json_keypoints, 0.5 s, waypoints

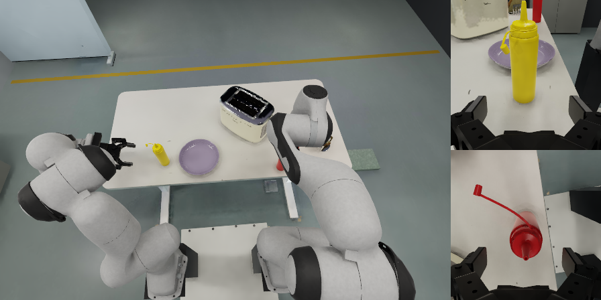R 373 -303 193, 0 0 -100, -99 17 0, 78. L 427 380 103, 0 -93 -37, -100 0 1, 85. Camera -82 -31 1036, 48 -1 -88, -5 -100 -2
{"right": {"points": [373.2, -302.5, 313.5, 421.2, -310.9, 193.4, 325.0, -294.5, 193.5]}, "left": {"points": [427.5, 491.6, 147.9, 374.6, 380.2, 103.6, 479.6, 380.3, 102.6]}}

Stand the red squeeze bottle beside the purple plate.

{"right": {"points": [371.6, -302.4, 259.8, 420.5, -310.5, 139.9, 323.4, -294.4, 139.6]}, "left": {"points": [426.6, 491.2, 148.6, 374.0, 379.7, 104.3, 479.0, 379.7, 103.9]}}
